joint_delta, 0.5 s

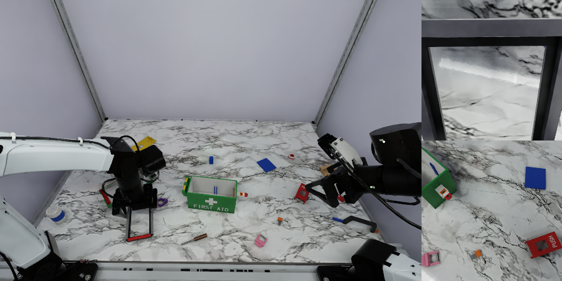R joints 34 37 53 -61 -2 -2, 162 -285 236, 58 43 -69, 60 -80 0, 95. L joints -47 90 56 -58 1 -61, 167 214 58, -2 2 -100, 23 -97 -2, 77. Camera -175 -1 643, 76 0 -65, 1 -100 1

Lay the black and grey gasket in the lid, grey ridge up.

L628496560453493906459
